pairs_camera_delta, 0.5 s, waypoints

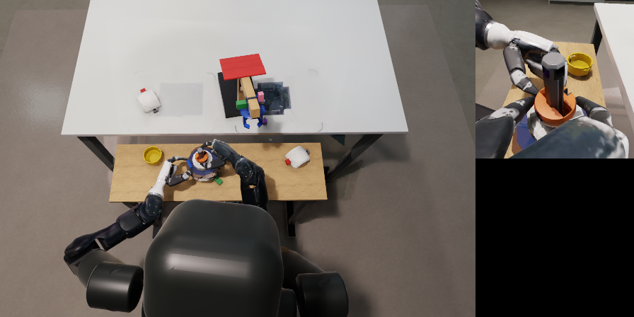R -130 -7 1125, -87 27 41, -12 -92 36, 46, tips -1 83 170, 6 146 175, -6 102 117, -26 105 118, -44 107 116. L -182 21 1159, 84 -34 42, -49 -81 32, 34, tips -6 77 181, -5 134 186, 9 98 122, 27 101 123, 45 104 119. Camera 1085, 0 -37 -93

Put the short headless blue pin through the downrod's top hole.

R: rotation rx=-0.1 ry=+0.0 rz=-0.1 grip=-8 thumb thumb_x=+0 thumb_y=+0 thumb_z=+0 index index_x=+0 index_y=+0 index_z=+0 ring ring_x=+0 ring_y=+0 ring_z=+0 little little_x=+0 little_y=+0 little_z=+0 | L: position x=+0 y=+0 z=-5 rotation rx=+0.0 ry=+0.0 rz=-0.1 grip=-9 thumb thumb_x=+0 thumb_y=+0 thumb_z=+0 index index_x=+0 index_y=+1 index_z=+0
